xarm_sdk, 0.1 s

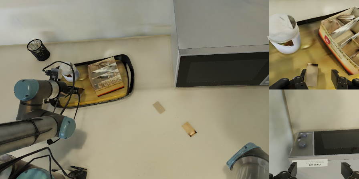R 368 -459 430, 47 0 -88, 3 100 1, 87. L 442 412 74, 47 -16 -87, -18 -98 8, 54. Camera 7 0 876, 47 13 -87, 6 -99 -11
right.set_servo_cartesian([368.1, -459.4, 430.2, 179.4, 28.2, 178.2])
right.set_gripper_position(848)
left.set_servo_cartesian([441.7, 412.0, 73.9, 174.5, -29.1, -7.5])
left.set_gripper_position(528)

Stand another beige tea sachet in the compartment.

right.set_gripper_position(849)
left.set_servo_cartesian([435.5, 417.7, 59.8, 176.9, -29.4, -10.3])
left.set_gripper_position(522)
